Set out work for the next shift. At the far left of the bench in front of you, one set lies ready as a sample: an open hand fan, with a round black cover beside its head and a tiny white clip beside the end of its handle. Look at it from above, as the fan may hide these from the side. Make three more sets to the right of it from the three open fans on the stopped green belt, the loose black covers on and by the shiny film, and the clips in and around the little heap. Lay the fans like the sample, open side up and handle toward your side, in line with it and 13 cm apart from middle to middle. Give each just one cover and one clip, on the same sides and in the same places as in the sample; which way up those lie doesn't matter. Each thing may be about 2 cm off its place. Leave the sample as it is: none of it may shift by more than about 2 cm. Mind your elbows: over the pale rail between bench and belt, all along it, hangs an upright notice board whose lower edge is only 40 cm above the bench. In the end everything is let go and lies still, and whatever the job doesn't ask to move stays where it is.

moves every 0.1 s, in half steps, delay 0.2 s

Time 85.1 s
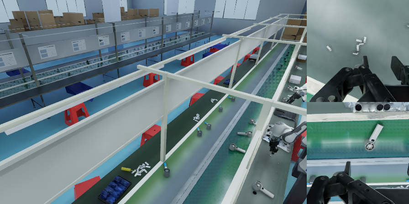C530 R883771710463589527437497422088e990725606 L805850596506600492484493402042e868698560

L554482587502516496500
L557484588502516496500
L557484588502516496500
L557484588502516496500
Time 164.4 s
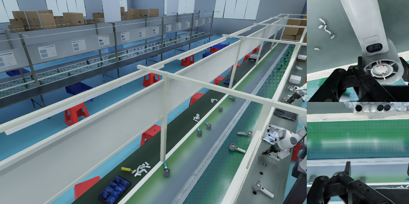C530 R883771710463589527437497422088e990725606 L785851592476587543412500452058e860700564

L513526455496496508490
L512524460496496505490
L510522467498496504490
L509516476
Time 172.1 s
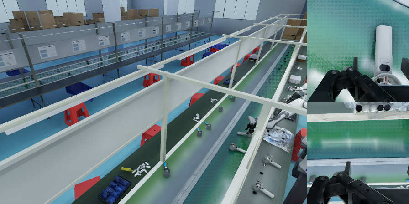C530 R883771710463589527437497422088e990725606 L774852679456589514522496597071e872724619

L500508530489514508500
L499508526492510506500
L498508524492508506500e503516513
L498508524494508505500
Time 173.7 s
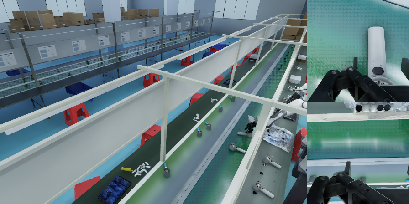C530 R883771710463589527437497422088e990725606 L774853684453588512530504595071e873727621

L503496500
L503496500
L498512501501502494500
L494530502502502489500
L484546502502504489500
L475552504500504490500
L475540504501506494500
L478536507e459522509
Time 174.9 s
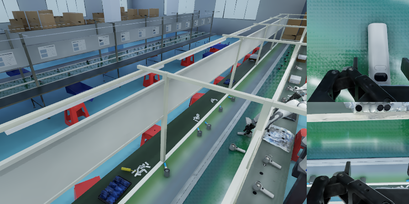C530 R883771710463589527437497422088e990725606 L772861684461591514531499595071e862728621

L491520504
L490518503498500504460
L490518503498500504460
L490516500498500504460
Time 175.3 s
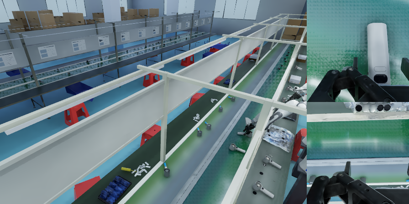C530 R883771710463589527437497422088e990725606 L772862685461591514532499595069e861729621

L493512500500500503460
L494506499500500503460
L497500500501500502461
L497498500501500502466
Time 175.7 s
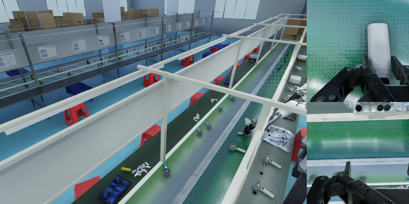C530 R883771710463589527437497422088e990725606 L771864685460591513532500595037e861731623

L497498500500500500466
L499498498500498500466
hold
hold
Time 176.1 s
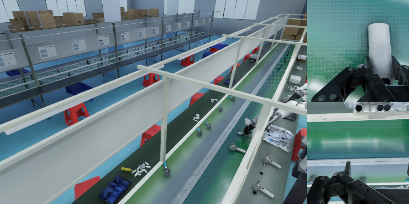C530 R883771710463589527437497422088e990725606 L771864685460591513533500595035e861731623

hold
hold
hold
hold
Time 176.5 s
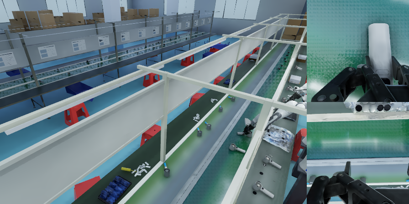C530 R883771710463589527437497422088e990725606 L771864685460591513532500595035e861732623

L503498500
L504498502
L504498502
L503498500
L503488500500500500490
L502480499500500503490
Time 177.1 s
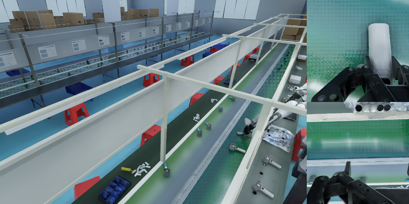C530 R883771710463589527437497422088e990725606 L771864685459590513532500595035e861732623

L502470499499500508490
L505464496498498511490
L508470494497498512490
L510480490497498512490
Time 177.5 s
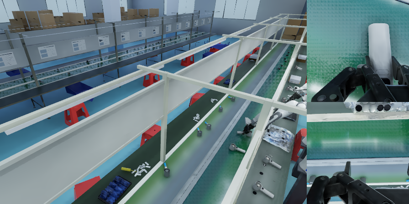C530 R883771710463589527437497422088e990725606 L770862686457590513532501595035e862731623

L509492486498500507490
L505500484
L502504483
L498502484
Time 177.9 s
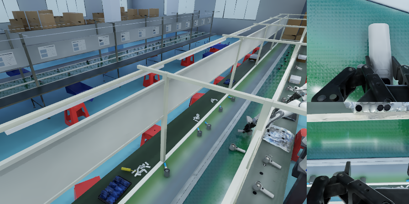C530 R883771710463589527437497422088e990725606 L771857687452587513531503595035e870731624

L500502487
L501500492
L502498496
hold
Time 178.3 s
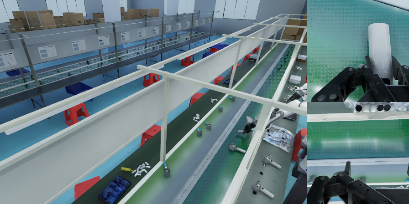C530 R883771710463589527437497422088e990725606 L770858685452587512531504595035e870731624

L503498500
L503496500
L503498500
L503498500
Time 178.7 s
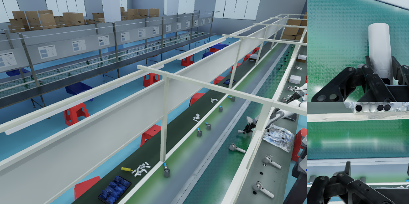C530 R883771710463589527437497422088e990725606 L770858685451586512531504595035e870731624

L503496480502488499490
L504494462502476499490
L504492436503462498490
L508492418503452498490
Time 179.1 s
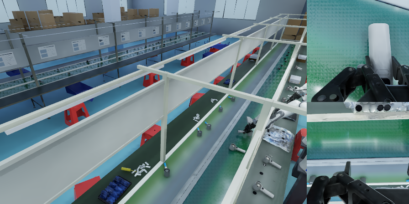C530 R883771710463589527437497422088e990725606 L770858685451586512531504595035e870731624

L512494407505446496490
L513494405505444496490
L512492403506444498490
L507492404507444500490
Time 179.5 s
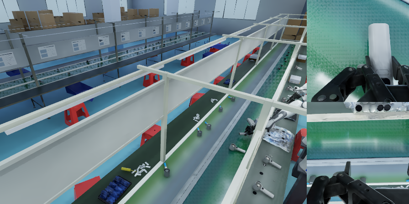C530 R883771710463589527437497422088e990725606 L770857674449586505511501599035e874730624

L506492405510444500490
L504492406511444502490
L501490406512444503490
L499490410512446503490e521492491
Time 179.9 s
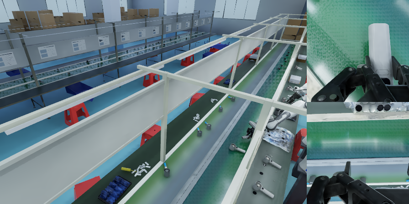C530 R883771710463589527437497422088e990725606 L770856658450586493481496598035e881729623

L498488411515448503490e516490491
L496488412515448503490
L497486414518450501490
L498486416520450503490
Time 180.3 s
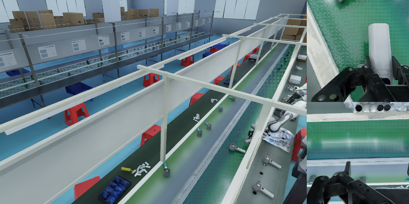C530 R883771710463589527437497422088e990725606 L769855643450586485456490589035e883728622

L500484417521452501490
L499484420524452502490e485470474
L496484422524452502490
L492484423527454502490
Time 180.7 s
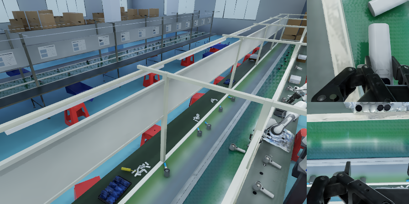C530 R883771710463589527437497422088e990725606 L768855629453586480438483577035e882727621

L486482425530454503490
L482482423530456503490
L480482425530456503490
L480482425530456503490
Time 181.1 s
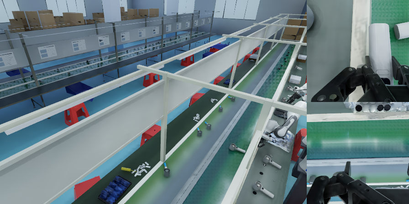C530 R883771710463589527437497422088e990725606 L768854613457588477421476556035e878723617

L480482425530454503490
L480482425530454500490
L481482426530452500490e444458437
L481484426528452501490
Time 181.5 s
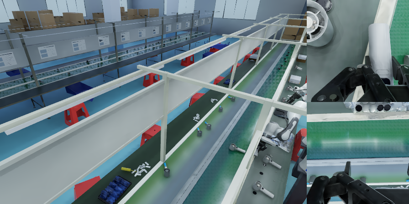C530 R883771710463589527437497422088e990725606 L766853599463590477410471534035e871718612

L484484427527450499490
L486486425526450498490
L489486426524448495490
L491490426523446490490
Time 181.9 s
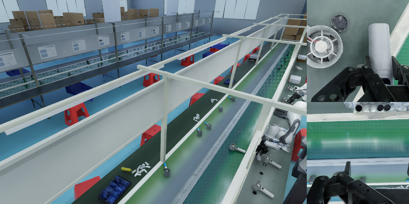C530 R883771710463589527437497422088e990725606 L765853585468592478405470509035e864714605

L495492428520446487490
L495492431517446487490e473494481
L493490438515446486490
L492490440512446486490
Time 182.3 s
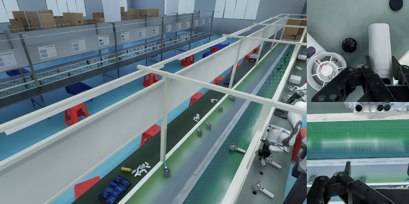C530 R883771710463589527437497422088e990725606 L767853570479595478405475482035e860712601

L496490445508448481490
L499490443501450479490
L502492443496452475490
L504494442489452473490
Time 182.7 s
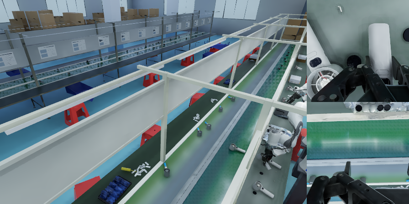C530 R883771710463589527437497422088e990725606 L772854560494598481411486456035e856712599

L506500442487454473490
L503504445482458473490e445560550
L494504459484468479490
L490512470488476484490
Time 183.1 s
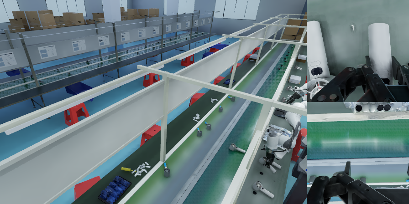C530 R883771710463589527437497422088e990725606 L777855551513597480423497436035e851715602

L485514481490480487490
L486516485492482489490
L484516489491484492490
L481514492491488492490
